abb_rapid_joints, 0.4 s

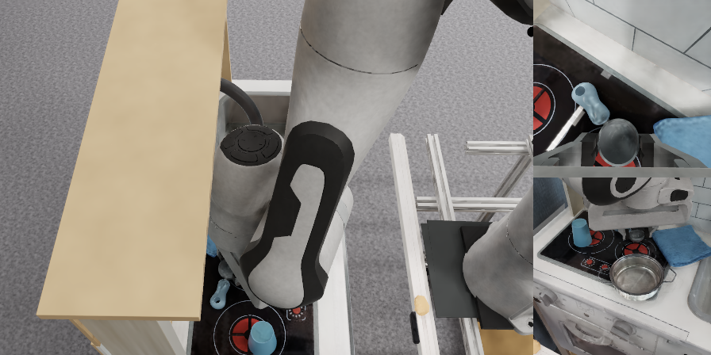R joints -15 25 15 -149 20 181 -9, 439 -3 28, 13 10 -99, 54 -84 -1, 35. Camera 379 326 783, 1 -55 -84, -100 -2 0
MoveAbsJ [-14.5,25.1,15.0,-149.4,20.0,181.3,-8.9], vmax, fine, tool0;
g_MoveTo 34.8;

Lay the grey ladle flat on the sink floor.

MoveAbsJ [-26.8,11.2,25.4,-161.9,24.8,182.4,-6.0], vmax, fine, tool0;
g_MoveTo 29.5;
